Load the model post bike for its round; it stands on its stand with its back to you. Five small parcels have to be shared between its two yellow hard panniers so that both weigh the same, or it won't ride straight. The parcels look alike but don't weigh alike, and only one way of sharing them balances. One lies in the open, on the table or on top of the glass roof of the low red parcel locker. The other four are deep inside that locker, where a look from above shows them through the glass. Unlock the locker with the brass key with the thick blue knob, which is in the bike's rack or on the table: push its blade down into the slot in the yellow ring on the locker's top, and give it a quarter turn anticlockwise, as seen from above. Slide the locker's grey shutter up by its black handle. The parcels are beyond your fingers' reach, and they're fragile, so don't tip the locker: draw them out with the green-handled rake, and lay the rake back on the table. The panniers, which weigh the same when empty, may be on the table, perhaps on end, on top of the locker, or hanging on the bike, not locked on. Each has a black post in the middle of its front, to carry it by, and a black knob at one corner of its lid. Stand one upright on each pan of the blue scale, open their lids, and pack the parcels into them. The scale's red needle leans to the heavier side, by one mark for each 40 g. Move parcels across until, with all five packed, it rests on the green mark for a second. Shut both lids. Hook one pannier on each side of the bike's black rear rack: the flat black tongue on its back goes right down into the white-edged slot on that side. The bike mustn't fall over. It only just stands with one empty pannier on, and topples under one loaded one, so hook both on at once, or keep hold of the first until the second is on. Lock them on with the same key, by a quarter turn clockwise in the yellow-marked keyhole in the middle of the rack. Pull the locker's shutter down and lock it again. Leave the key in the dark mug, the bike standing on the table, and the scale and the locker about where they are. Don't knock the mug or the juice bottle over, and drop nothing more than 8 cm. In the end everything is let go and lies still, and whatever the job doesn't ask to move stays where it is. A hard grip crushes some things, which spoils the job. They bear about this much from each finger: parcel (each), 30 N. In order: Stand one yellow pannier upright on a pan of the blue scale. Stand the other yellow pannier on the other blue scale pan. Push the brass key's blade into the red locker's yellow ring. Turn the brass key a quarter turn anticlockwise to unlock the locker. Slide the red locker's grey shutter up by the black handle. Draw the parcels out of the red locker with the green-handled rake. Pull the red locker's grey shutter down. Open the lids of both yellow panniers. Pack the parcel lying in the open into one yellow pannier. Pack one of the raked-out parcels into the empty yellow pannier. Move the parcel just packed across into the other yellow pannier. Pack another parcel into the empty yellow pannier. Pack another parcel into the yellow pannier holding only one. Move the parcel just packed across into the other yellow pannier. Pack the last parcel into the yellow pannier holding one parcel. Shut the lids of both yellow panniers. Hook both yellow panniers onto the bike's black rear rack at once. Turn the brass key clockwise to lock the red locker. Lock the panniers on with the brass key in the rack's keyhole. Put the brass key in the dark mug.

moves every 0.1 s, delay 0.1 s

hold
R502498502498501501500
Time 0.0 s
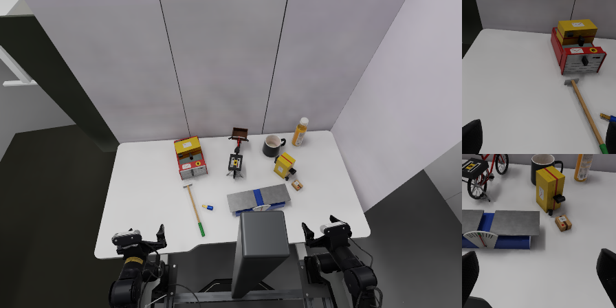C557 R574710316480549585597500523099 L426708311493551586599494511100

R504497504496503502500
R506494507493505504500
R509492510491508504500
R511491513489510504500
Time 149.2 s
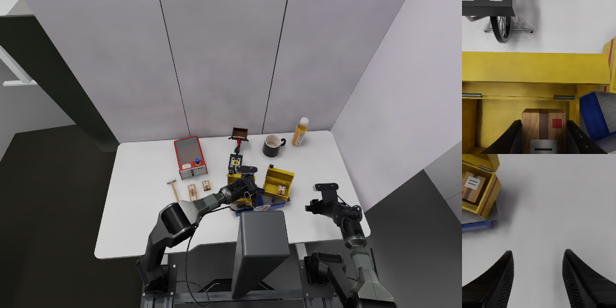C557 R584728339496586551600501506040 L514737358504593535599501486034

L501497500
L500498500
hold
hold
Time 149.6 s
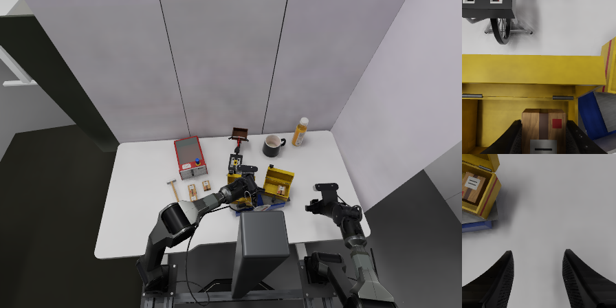C557 R584728339496586551600501506040 L515737358504594535599501486034

hold
L500508500
L500517500
L499524500
L500528500
L500529501
L500528501
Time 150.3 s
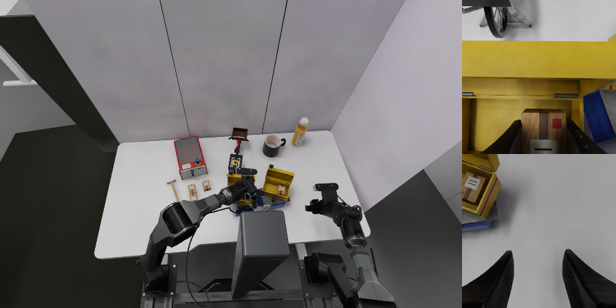C557 R584728339496586551600501506040 L514743357504594534599501485034

L500520502
L500512502
L500506501
L499504501
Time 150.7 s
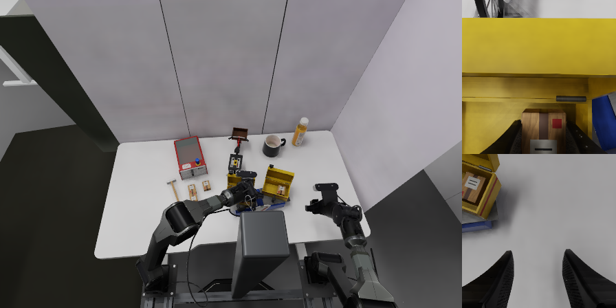C557 R584728339496586551600501506040 L515747357504594534599501486034

L499505501500500500514
L499505501500500500507
L499504501
L500503500
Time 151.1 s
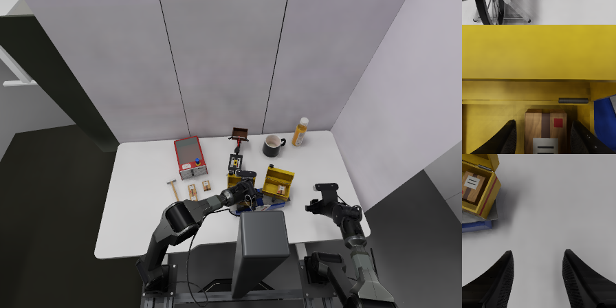C557 R584728339496586551600501506040 L514748358505594535599500486041

L499503499
L499502499
hold
L500489500
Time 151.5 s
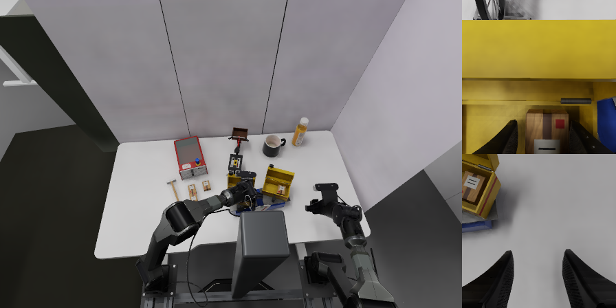C557 R584728339496586551600501506040 L514748357504594535599501486041

L500478500
L500471500
L500466499
L500472499
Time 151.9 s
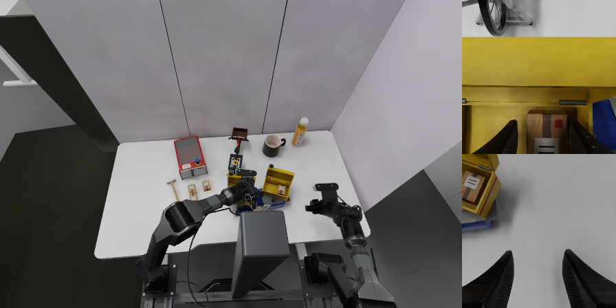C557 R584728339496586551600501506040 L514744358503594535599501486041

L500481498
L501487498
L501490498
L501490498
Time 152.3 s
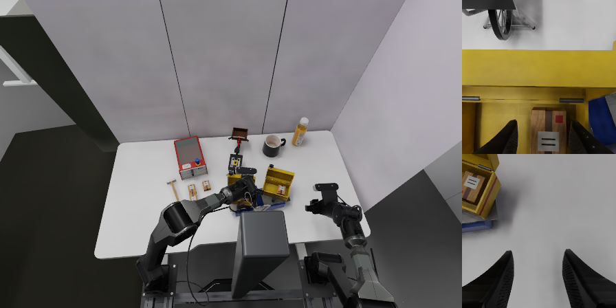C557 R584728339496586551600501506040 L514742358503594535599502486041

L502489499
L502491499
L501494499
L500497499
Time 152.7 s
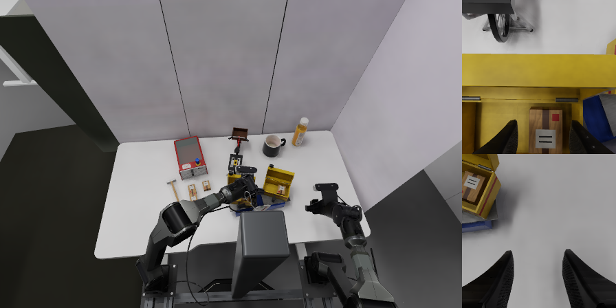C557 R584728339496586551600501506040 L514739358505594535599500486041

hold
hold
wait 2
L501501500504500499500
L501501501508500498500
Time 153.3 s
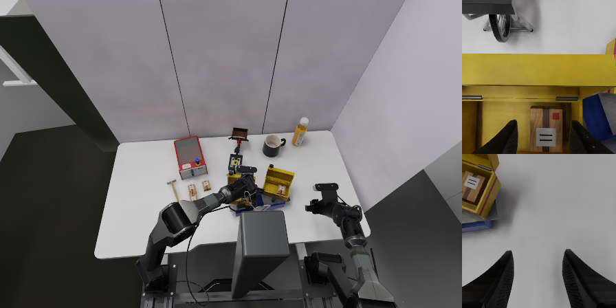C557 R584728339496586551600501506040 L514739358504594535599501486041

L501502501513499498500
L502503502516499497500
L503503502514499497500
L503503502512500497500
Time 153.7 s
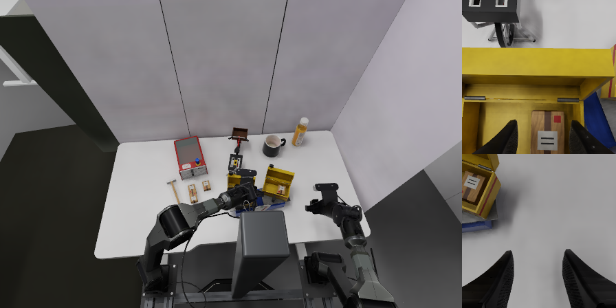C557 R584728339496586551600501506040 L514739358505588548599502487041

L502502502507500498500
L501502501504500499500
L501502500
L501503499
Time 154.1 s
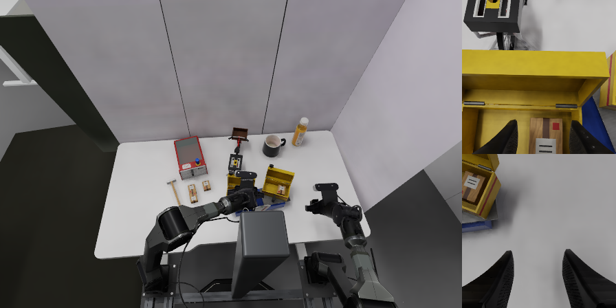C557 R584728339496586551600501506040 L514739359506584553599501488041

L500503499
L500503499
L500503499
hold
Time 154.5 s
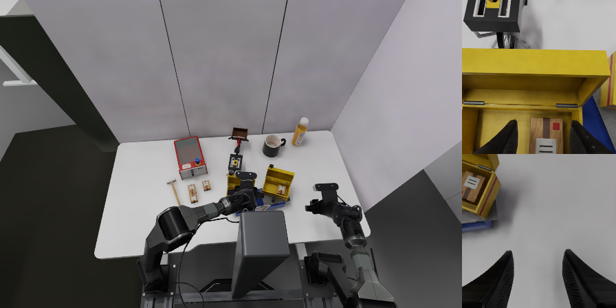C557 R584728339496586551600501506040 L514739359506584554599501488041

hold
hold
hold
L500507500
L501513501
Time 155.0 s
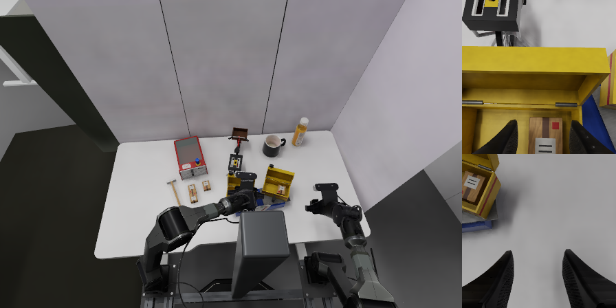C557 R584728339496586551600501506040 L514740358506584554599501487041

L501512501
L500515501
L499518500
L499520500
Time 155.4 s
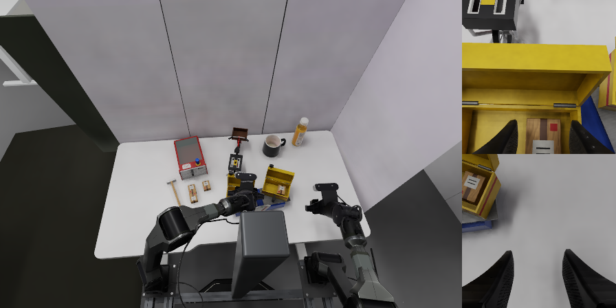C557 R584728339496586551600501506040 L515742359508583555599500487041

L499517500
L499515501
L499515501
L499516501
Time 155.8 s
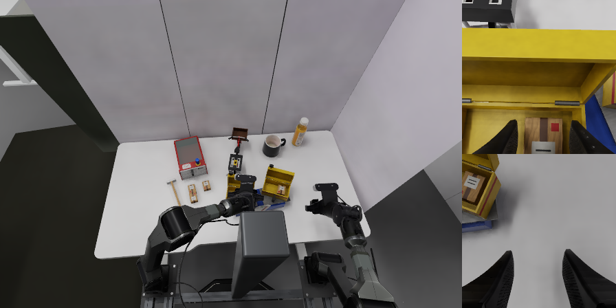C557 R584728339496586551600501506040 L515745359508583555599499487041

L498517501
L498515500
L498512501
L498510501
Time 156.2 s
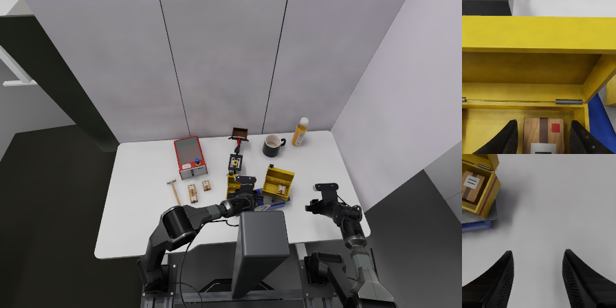C557 R584728339496586551600501506040 L515747359508583555599500487041

L498509501
L498508500
L498508500499500501495
L499508500499500501495
L499505501499500501494
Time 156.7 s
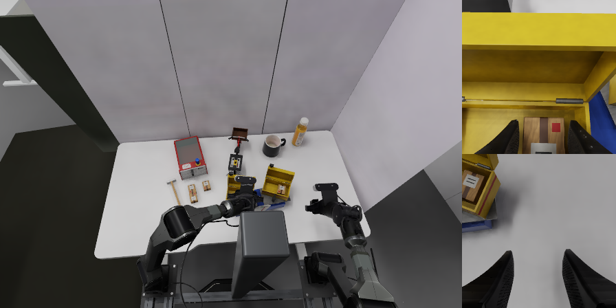C557 R584728339496586551600501506040 L515749358507584554599500487037

L499502501499499501494
L499499501500500500494
L500498501500500500494
L500498501500499500495
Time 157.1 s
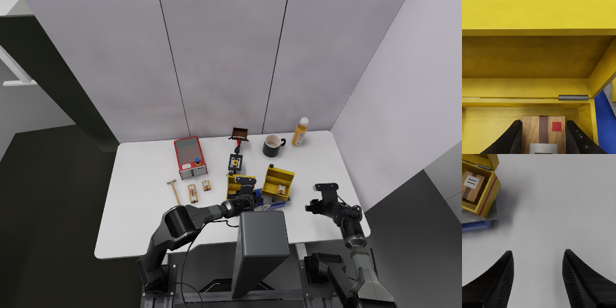C557 R584728339496586551600501506040 L515750358507584554599501487034

L500498501500500500495
L500498501500500500507
hold
hold
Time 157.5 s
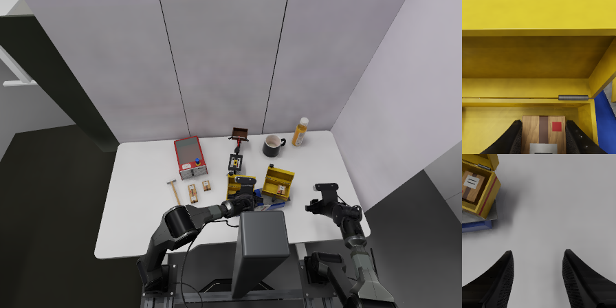C557 R584728339496586551600501506040 L515749358507584554599501486034

hold
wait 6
L500490500
L500480500
L504463497
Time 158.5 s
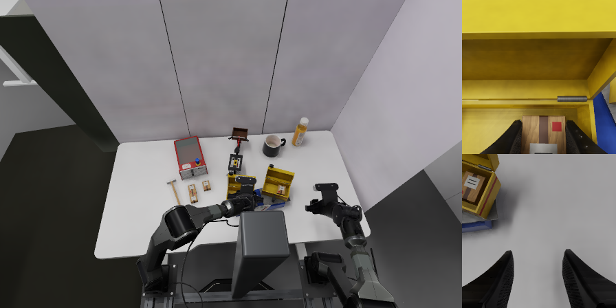C557 R584728339496586551600501506040 L515748358507584553599501486034

L508450495
L520457488501501500500
L530471481500503501500
L534484478500504501500
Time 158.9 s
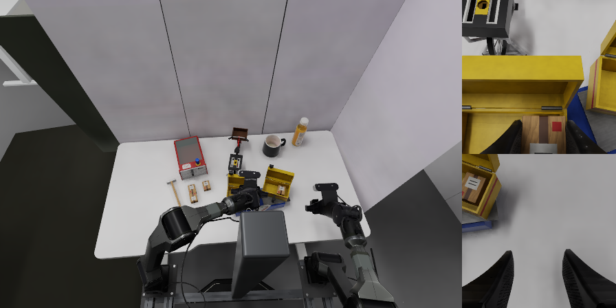C557 R584728339496586551600501506040 L521734357508583555599499486034

L537499482500505503500
L539507486500505504500
L537510490500505504500
L535512500500505504500
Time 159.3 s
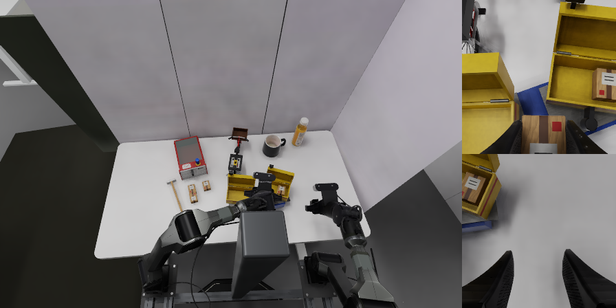C557 R584728339496586551600501506040 L534734354509584554598501481034

L535513509500506503500
L532512513500506503500
L520511519501506503500
L508509523501504503500
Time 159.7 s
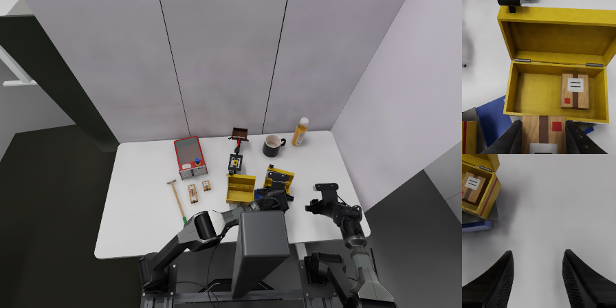C557 R584728339496586551600501506040 L546739357511584554597504474034

L501507525501503503500
L500505523500502502500
L500504518
L500503510
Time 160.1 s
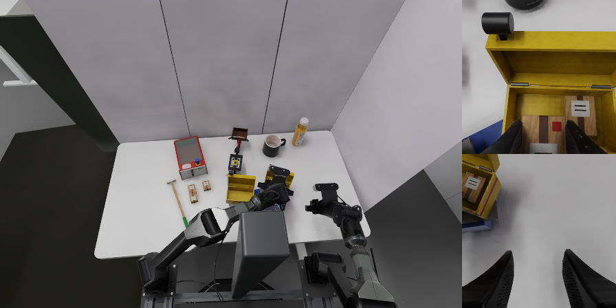C557 R584728339496586551600501506040 L546741366511584554596506472034

L500503506500501502500
L499502506
L499502508
L498502509
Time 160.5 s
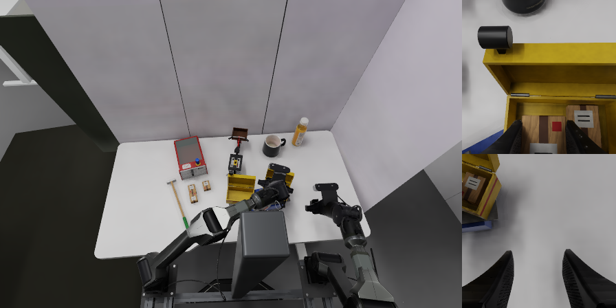C557 R584728339496586551600501506040 L546741368511584554595507471034

L498502509500501501500
L498503508
L499502505
L499501503
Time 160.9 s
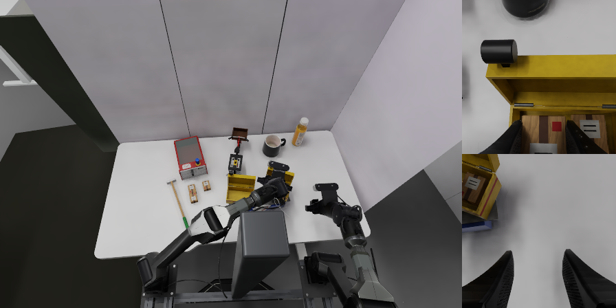C557 R584728339496586551600501506040 L545742371510584553595507470034

hold
hold
hold
L499509499501500503500
L500518499501500505500
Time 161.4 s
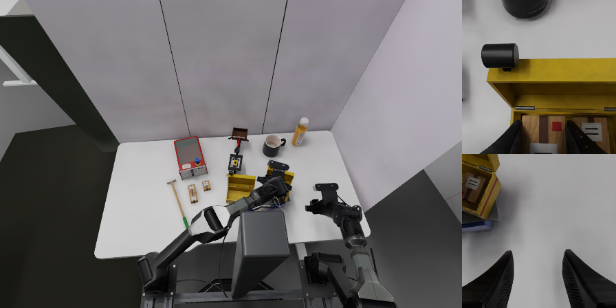C557 R584728339496586551600501506040 L545742371510584553595507470034

L500524499501500504500
L501525498501501503500
L502523497
L504523498
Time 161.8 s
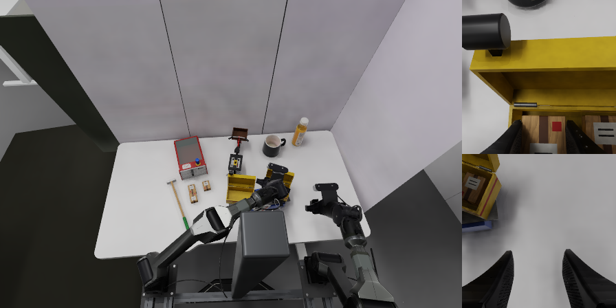C557 R584728339496586551600501506040 L544750371506585553595512470034

L504516498
L504510498
L503504498
L503502498
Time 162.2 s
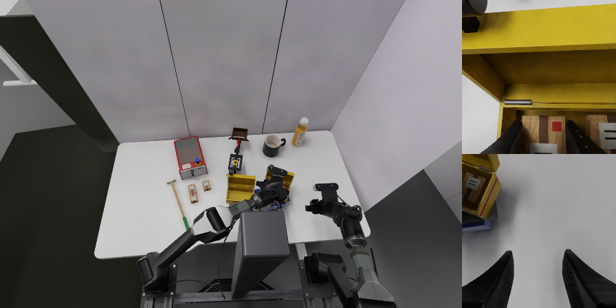C557 R584728339496586551600501506040 L544753371507584553595511470034

L503502498501500500514
L503501498501500500507
L503501497
hold
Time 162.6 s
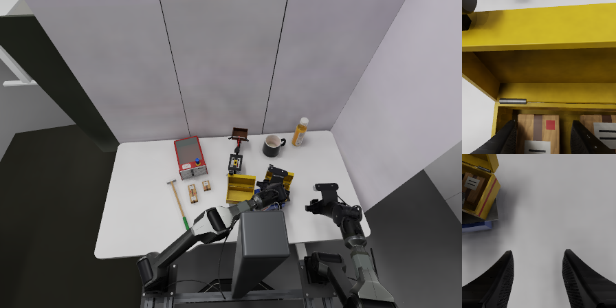C557 R584728339496586551600501506040 L545754371507584554595512470041

hold
hold
hold
L500489500
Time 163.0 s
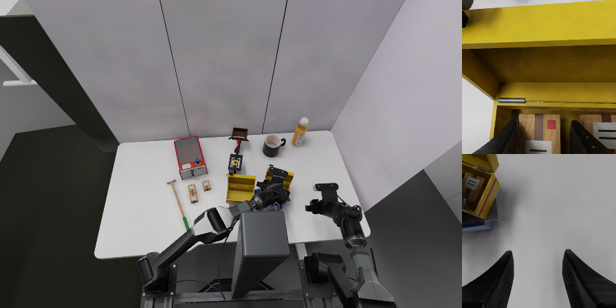C557 R584728339496586551600501506040 L545754371507584554595512470041

L500478500
L499473499
L498473498
L497482497
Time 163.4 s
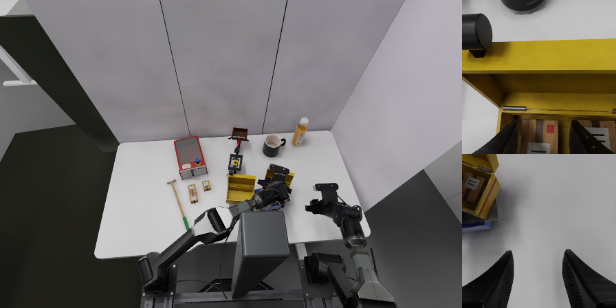C557 R584728339496586551600501506040 L546748371507583555595511471041

L497489498
L499492498
L499492499
L499491499
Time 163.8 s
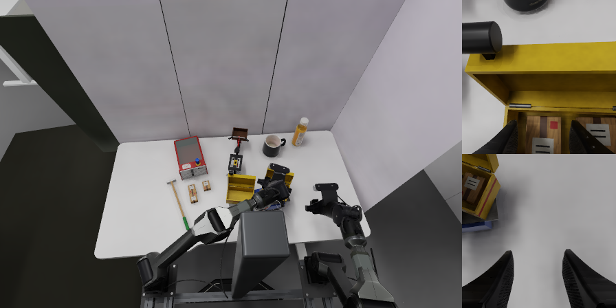C557 R584728339496586551600501506040 L545747371506584555595512470041

L499491499
L499492499
L500495500
L500497500
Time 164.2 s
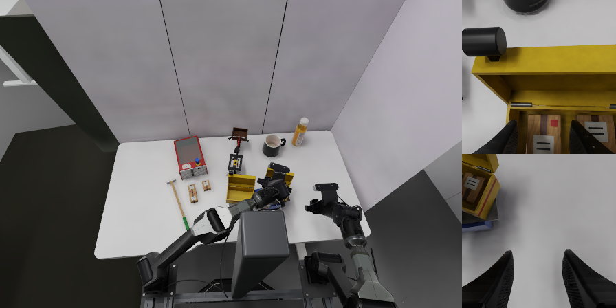C557 R584728339496586551600501506040 L545745371507584554595512470041

hold
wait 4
L495487500502501497500
L490472500504502494500
L485455500506504489500
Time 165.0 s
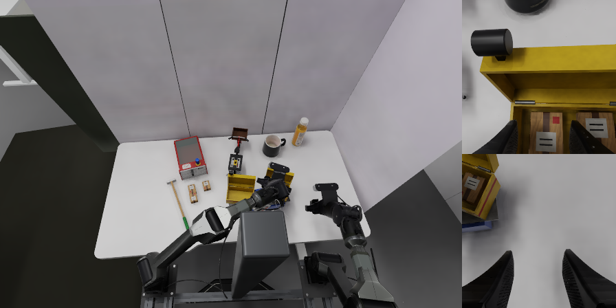C557 R584728339496586551600501506040 L544742369508584554594511469041

L482443503508504486500
L470446502505500489500
L460452502502495494500
L454472501497491500500
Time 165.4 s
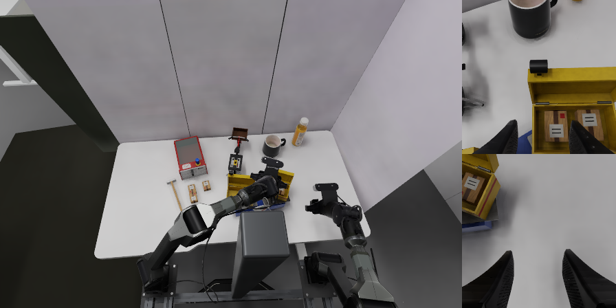C557 R584728339496586551600501506040 L536722368519578559594501467041

L452488499494489505500
L453500498492488507500
L452505499492487507500
L452504501493487506500
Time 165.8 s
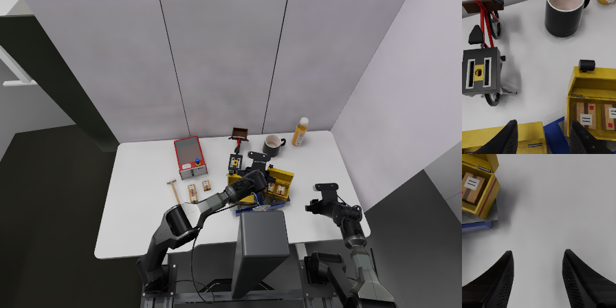C557 R584728339496586551600501506040 L522717367509582556597505477041

L451503502494487504500
L451502505494488503504
L452501507495488502500
L452501508495488501500
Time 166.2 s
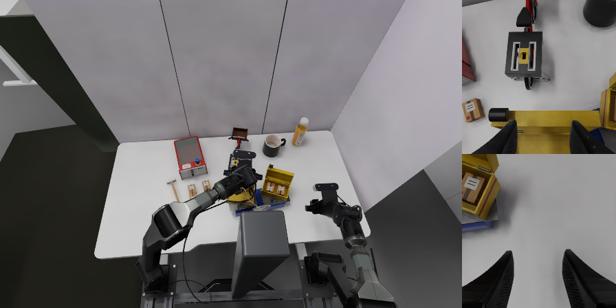C557 R584728339496586551600501506040 L506716368500586552599507489044

L452502507495488500500
L452503505496488499500
L453504504496488499500
L458514507496489499500
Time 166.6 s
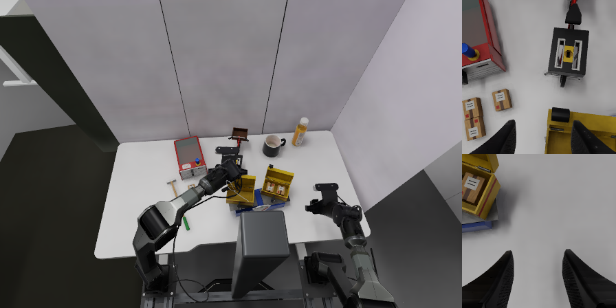C557 R584728339496586551600501506040 L491715369494588548600506501044

L463524510497489498500
L467530512497490497500
L471534515497490497505
L475535518497490496505
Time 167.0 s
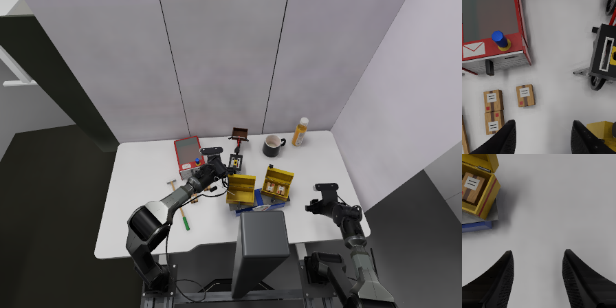C557 R584728339496586551600501506040 L479722371490590543599505512046

L476536520498489496500
L482543517498491497500
L487551512497493498500
L491554509497495499500
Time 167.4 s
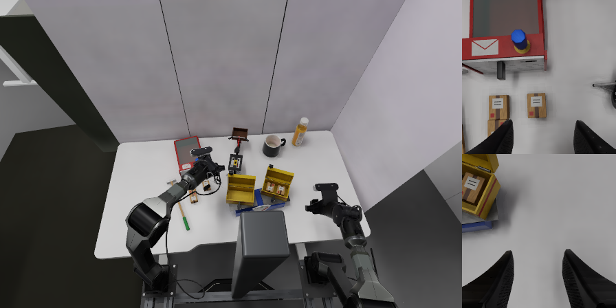C557 R584728339496586551600501506040 L472732376490591541597501522048

L493551507498496499500
L494546506499497500500
L495539505
L495534504
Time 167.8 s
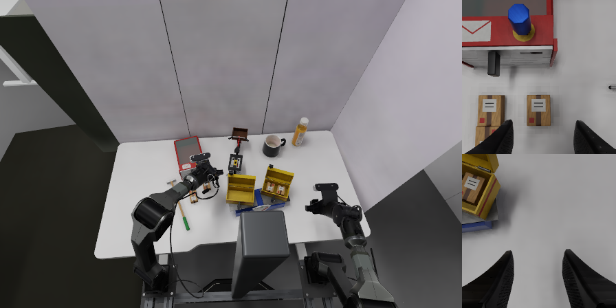C557 R584728339496586551600501506040 L470744377489591539597501525048

L496529503
L496522502
L496520501499498500500
L496519501
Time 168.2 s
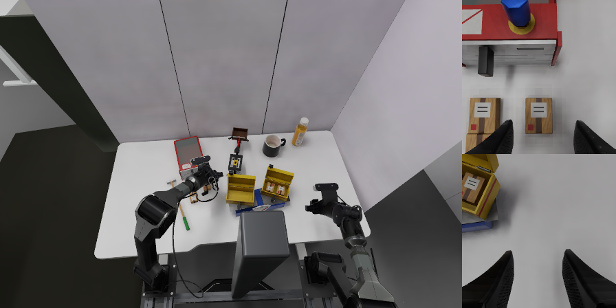C557 R584728339496586551600501506040 L470749378489591540597500525048

L495520501
L495520500
L495520500
L496520500
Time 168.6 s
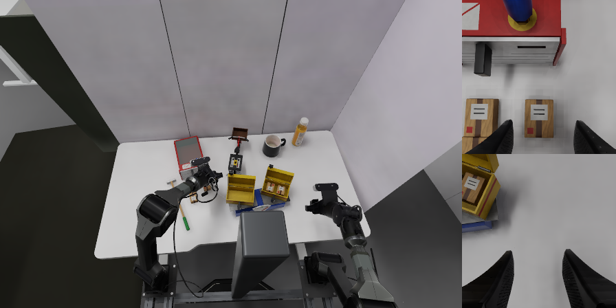C557 R584728339496586551600501506040 L470752378489591540596500526048

L496518500
L496515500
L496512499
L496511499
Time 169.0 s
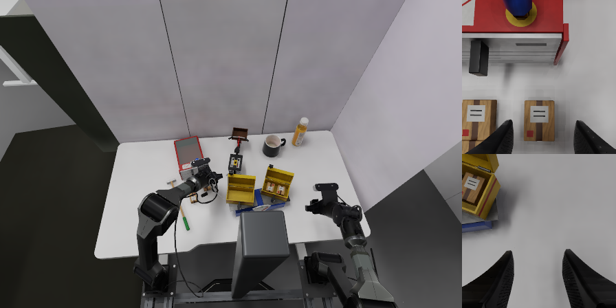C557 R584728339496586551600501506040 L470754379489591540596500526048

L496511499
L496511499
L497509499
L498506499
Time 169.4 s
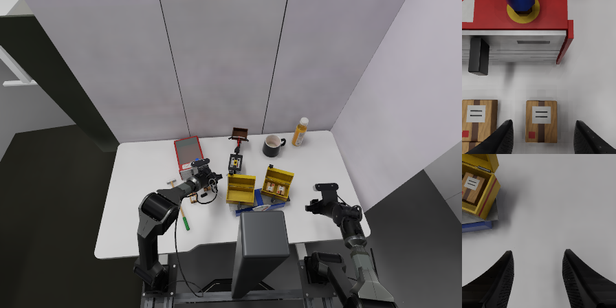C557 R584728339496586551600501506040 L469756378489591539596501527048

L499503500
hold
hold
hold
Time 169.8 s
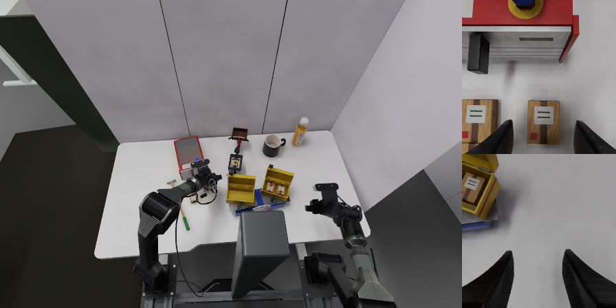C557 R584728339496586551600501506040 L469757378489591539596501527048

hold
L500507501
L500514503
L500520504
L499522505
L499521505
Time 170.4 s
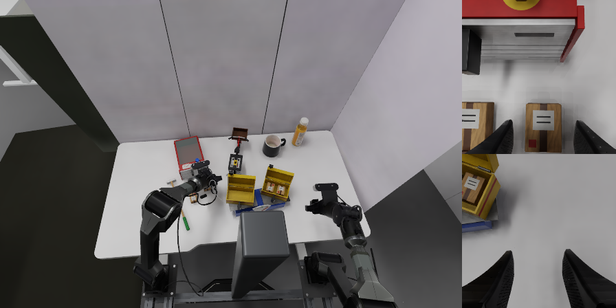C557 R584728339496586551600501506040 L468762379488592539596501527048

L499519505
L500512503
L500506501
hold
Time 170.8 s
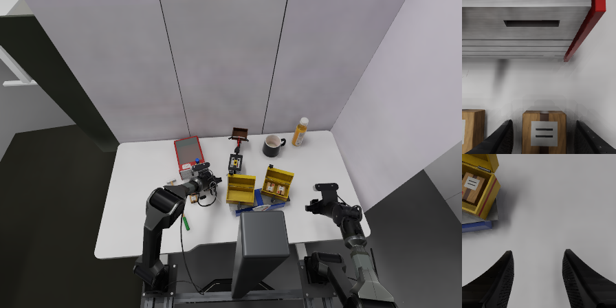C557 R584728339496586551600501506040 L468767380488591539596501527048

hold
L500500500500500500495
L500500500500500500495
L500500500500500500494
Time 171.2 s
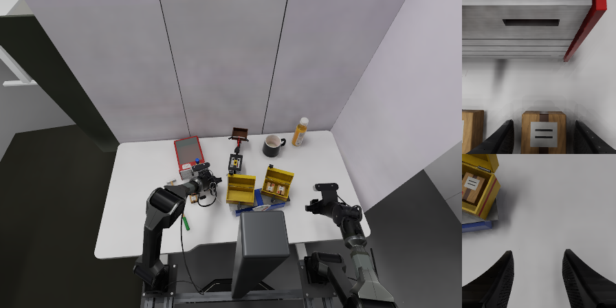C557 R584728339496586551600501506040 L468767380489591539596501527045

L500500500500500500494
L500500500500500500494
L500500500500500500494
L500500500500500500494
